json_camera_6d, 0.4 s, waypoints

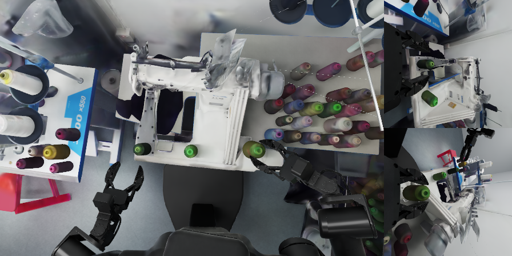R 231 79 811, -66 -38 65, 52 -85 3, 56. L -233 142 860, 17 -76 63, 98 18 -6, 75. Camera 1202, -5 -7 -100
{"right": {"position": [0.231, 0.079, 0.811], "rotation": [-0.539, -0.359, -0.762, 0.525, -0.851, 0.030], "gripper": 0.056}, "left": {"position": [-0.233, 0.142, 0.860], "rotation": [0.069, -0.631, -0.773, 0.983, 0.176, -0.056], "gripper": 0.075}}

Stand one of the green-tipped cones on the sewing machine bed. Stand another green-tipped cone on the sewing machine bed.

{"right": {"position": [0.119, 0.104, 0.831], "rotation": [-0.587, -0.256, -0.768, 0.350, -0.936, 0.045], "gripper": 0.030}, "left": {"position": [-0.233, 0.142, 0.860], "rotation": [0.069, -0.631, -0.773, 0.983, 0.177, -0.056], "gripper": 0.076}}
